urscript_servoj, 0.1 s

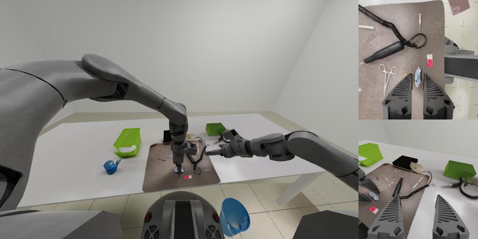R joints -87 -63 12 -136 75 -59 -11, 344 -200 114, 61 36 -71, 51 -86 0, 118. L joints -35 13 126 -101 -88 55 -11, 265 24 21, -1 0 -100, -100 -5 1, 39. Base. Camera -122 25 609, 87 0 -50, 0 -100 0
servoj([-1.5100, -1.0956, 0.2059, -2.3743, 1.3106, -1.0250, -0.1970]) # right
rq_move(4) # right
servoj([-0.6159, 0.2193, 2.1987, -1.7558, -1.5386, 0.9651, -0.1886]) # left
rq_move(173) # left
set_base([0.000, 0.000, 0.0000])

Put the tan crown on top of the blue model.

servoj([-0.6248, 0.2221, 2.1970, -1.7618, -1.5385, 0.9669, -0.1920]) # left
rq_move(171) # left
set_base([0.000, 0.000, -0.0001])
